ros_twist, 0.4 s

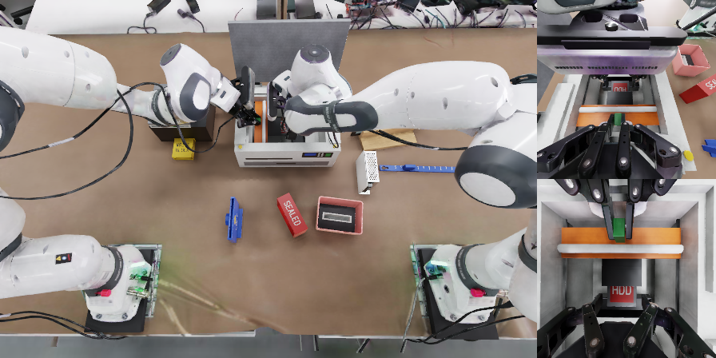R 470 -20 80, -1 13 -99, 100 0 -1, 75. L 470 93 132, 0 -53 -85, -100 1 0, 14. Camera -14 35 938, 32 2 -95, 0 -100 -2

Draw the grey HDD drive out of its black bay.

right_twist: {linear: {x: -0.001, y: 0.000, z: 0.000}, angular: {x: -0.02, y: 0.01, z: 0.00}}
right_gripper: {position: 0.018}
left_twist: {linear: {x: 0.000, y: 0.000, z: 0.000}, angular: {x: 0.00, y: 0.00, z: -0.01}}
left_gripper: {position: 0.000}
